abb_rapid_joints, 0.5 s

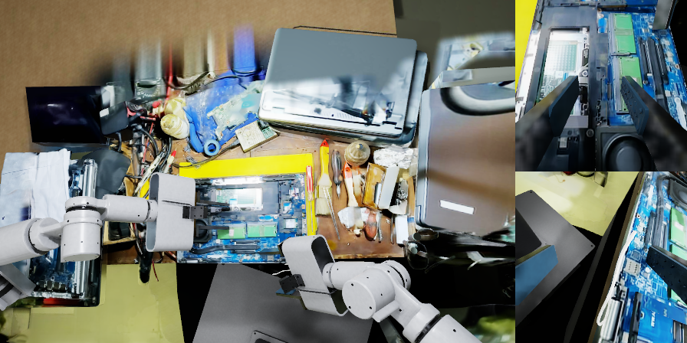R joints -9 99 -25 -55 -34 -43 79, 361 41 21, -27 66 -71, 75 60 27, 94. L joints -124 -56 150 -108 -57 57 14, 447 193 40, 16 -62 -77, -95 -31 5, 43. Camera 482 -28 889, 11 20 -97, 30 -94 -16
T_ROB_R: MoveAbsJ [-9.1,98.9,-25.0,-55.5,-34.2,-43.2,78.8], vmax, fine, tool0;
T_ROB_R: g_MoveTo 94.0;
T_ROB_L: MoveAbsJ [-123.5,-55.9,150.4,-108.4,-57.2,57.3,14.3], vmax, fine, tool0;
T_ROB_L: g_MoveTo 43.3;

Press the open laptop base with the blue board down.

T_ROB_L: MoveAbsJ [-121.6,-57.1,148.3,-108.3,-56.4,58.8,15.2], vmax, fine, tool0;
T_ROB_L: g_MoveTo 42.1;
